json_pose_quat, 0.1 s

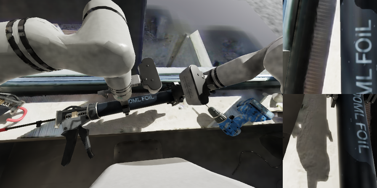R 289 -131 95, 14 36 -92, 96 17 22, 64. L 251 61 90, 1 1 -100, -99 -17 -1, 55. Camera 124 28 501, 39 -8 -92, -6 -100 6
{"right": {"position": [0.289, -0.131, 0.095], "rotation": [0.058, -0.617, -0.762, -0.188], "gripper": 0.064}, "left": {"position": [0.251, 0.061, 0.090], "rotation": [0.006, -0.764, 0.645, -0.002], "gripper": 0.055}}

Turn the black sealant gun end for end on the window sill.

{"right": {"rotation": [0.059, -0.617, -0.762, -0.188]}, "left": {"position": [0.253, 0.060, 0.090], "rotation": [0.008, -0.763, 0.646, -0.005], "gripper": 0.014}}
